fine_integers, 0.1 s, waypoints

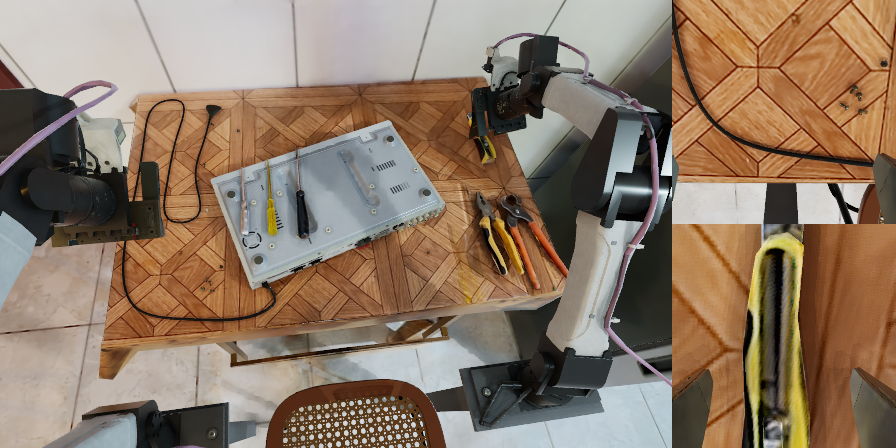R 545 -395 29, 52 5 -85, 10 -100 1, 61. L 280 309 187, 46 0 -89, -1 -100 0, 86. Camera 2 66 694, 45 -11 -89, -13 -99 5
54482,-39458,2905,-29977,-1475,-8525,6124,27989,30875,18718,30500,-169,7481,8624

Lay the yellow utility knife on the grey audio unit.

53595,-39102,2035,-30120,-1478,-8041,6170,28068,30847,18778,30564,-132,7533,8700
